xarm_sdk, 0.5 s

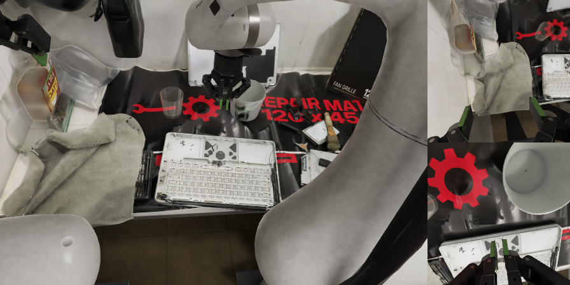R 504 -132 115, -10 2 -99, -16 -99 0, 12. L 345 269 371, 43 -1 -90, -2 -100 0, 87. Camera -125 -5 694, 64 -11 -76, -10 -99 6
right.set_servo_cartesian([503.9, -132.4, 115.0, 179.9, 5.8, -9.2])
right.set_gripper_position(120)
left.set_servo_cartesian([345.0, 269.0, 370.7, -179.8, -25.3, -1.3])
left.set_gripper_position(847)

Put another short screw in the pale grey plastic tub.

right.set_servo_cartesian([457.8, -80.9, 77.6, 180.3, 8.2, -12.5])
right.set_gripper_position(127)
